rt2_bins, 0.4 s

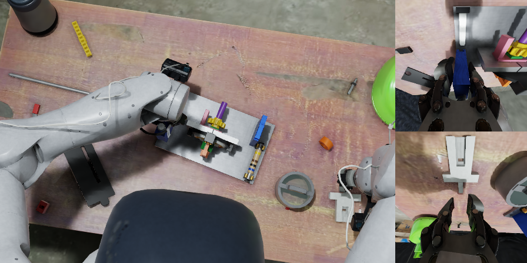R 303 -388 54, 0 0 -100, -8 100 0, 30. L 392 90 88, 0 0 -100, -22 -97 0, 29. Camera 181 -15 1303, 15 2 -99, 15 -99 0

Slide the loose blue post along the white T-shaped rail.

0 128 128 128 128 128 128 195 130 128 122 128 128 128 255
